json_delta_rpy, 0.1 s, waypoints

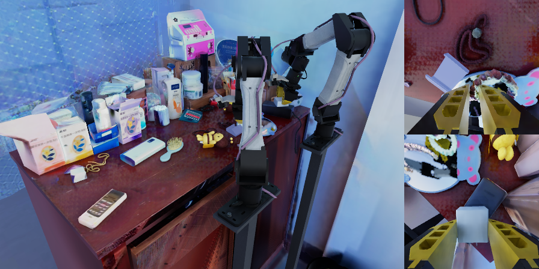R 222 -303 73, 21 24 -95, 77 -64 1, 46. L 277 -86 36, -1 -1 -100, 50 -87 0, 14. Camera -322 770 564, 60 -63 -50, -73 -69 0

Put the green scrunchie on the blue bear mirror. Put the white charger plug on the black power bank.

{"right": {"position": {"x": -3.2, "y": 4.5, "z": -2.5}, "rotation": {"roll": 1.5, "pitch": 0.4, "yaw": -0.1}, "grip": 0.37}, "left": {"position": {"x": -1.8, "y": 0.3, "z": -14.4}, "rotation": {"roll": 0.7, "pitch": 0.0, "yaw": 0.2}, "grip": 0.00}}
